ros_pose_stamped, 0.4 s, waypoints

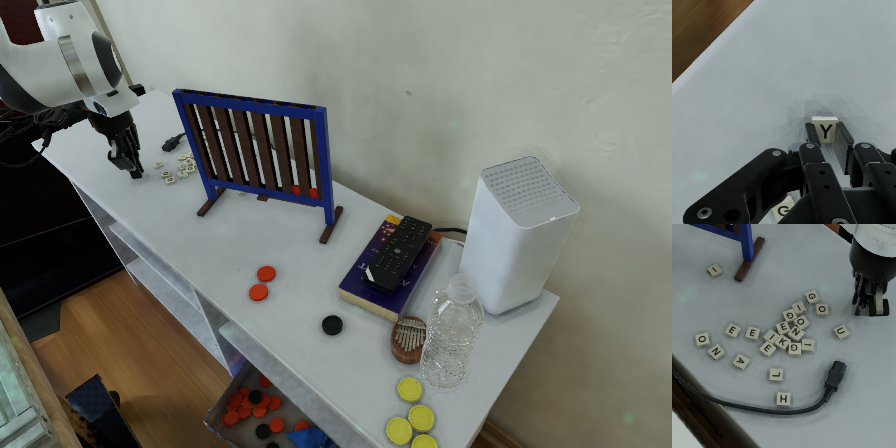R 387 298 20, 0 0 -100, 62 79 0, 18. Camera 181 -580 563, 49 54 -69, 71 -71 -5
pose: {position: {x: 0.3875, y: 0.2982, z: 0.0202}, orientation: {x: 0.326, y: 0.946, z: -0.001, w: 0.001}}
gripper: {position: 0.0181}

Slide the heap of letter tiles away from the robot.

pose: {position: {x: 0.3895, y: 0.3004, z: 0.0142}, orientation: {x: 0.332, y: 0.943, z: -0.001, w: -0.001}}
gripper: {position: 0.0003}
